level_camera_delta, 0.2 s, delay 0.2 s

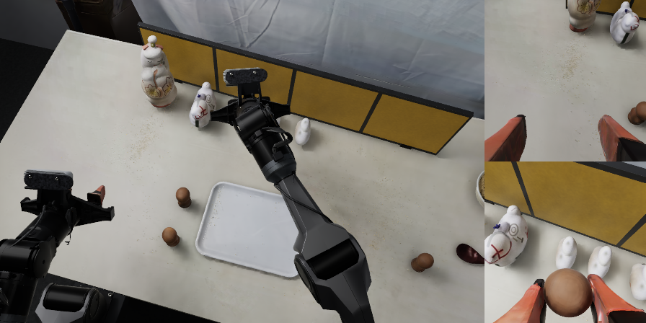R 13 779 507, -4 75 66, 100 -2 9, 36. L -311 757 299, 6 66 75, 99 2 -10, 57. Camera 985, 0 90 43, 100 0 0

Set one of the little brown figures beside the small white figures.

R632519525503530500495 L500500500500500500501
